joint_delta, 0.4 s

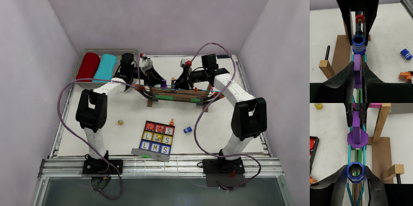R joints 12 100 79 -27 -63 -44, 376 -78 202, 12 93 -35, 99 -13 0, 24. L joints -19 112 79 21 78 12, 386 -3 222, -12 -99 -4, -99 12 -1, 10. Camera -172 23 944, 51 2 -86, 0 -100 -2

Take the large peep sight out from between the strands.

R500500500500500498476 L492479461553447462490
